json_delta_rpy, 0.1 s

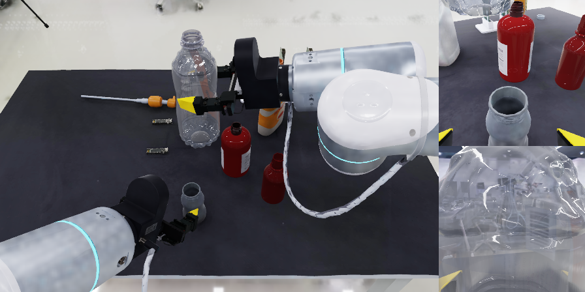R 619 56 285, 22 95 -20, 97 -23 0, 73. L 480 99 107, 67 -43 -61, -54 -84 0, 77. Camera 116 19 689, 67 -2 -75, -5 -100 -2

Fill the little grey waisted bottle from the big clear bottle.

{"right": {"grip": 0.37}, "left": {"position": {"x": 9.8, "y": -6.6, "z": -9.3}, "grip": 0.92}}
